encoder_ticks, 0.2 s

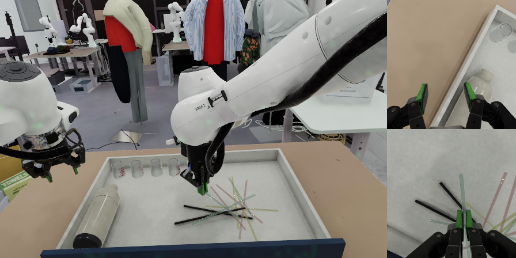R joints 17 17 22 -109 -7 124 3, 484 -37 74, -2 0 -100, 66 -75 -1, 3. L joints -50 -29 34 -147 47 131 -76, 469 341 158, 37 20 -91, 49 -87 0, 55. Camera -97 -48 556, 89 4 -45, 1 -100 -7
2244,2243,2302,806,1966,3461,2078,3,1479,1722,2440,377,2581,3540,1188,55

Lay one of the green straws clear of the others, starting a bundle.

2286,2303,2286,887,1948,3425,2209,0,1479,1722,2440,377,2581,3540,1188,55
